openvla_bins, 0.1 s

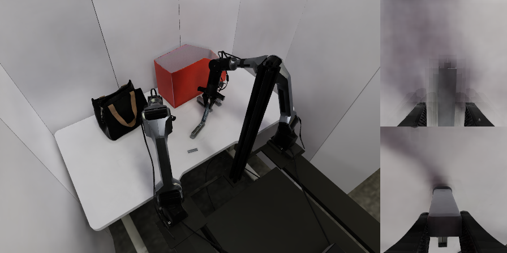R 94 -109 1235, -15 81 57, 84 41 -36, 23. L -160 18 1235, -3 58 81, 94 -25 22, 28. Camera 992, 0 -63 -78

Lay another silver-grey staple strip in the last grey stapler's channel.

128 128 128 128 128 128 43 128 129 129 128 128 128 71
